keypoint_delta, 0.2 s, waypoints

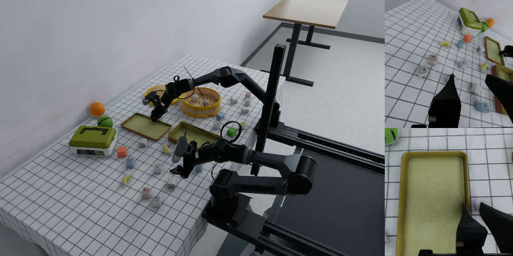R -184 859 1196, -39 89 23, 50 -1 87, 29. L -56 740 747, -69 63 36, 23 -28 93, 66. Camera 875, 0 61 79, 100 -1 0

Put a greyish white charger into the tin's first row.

R516452488498500494505502501 L452476540525551463551536479
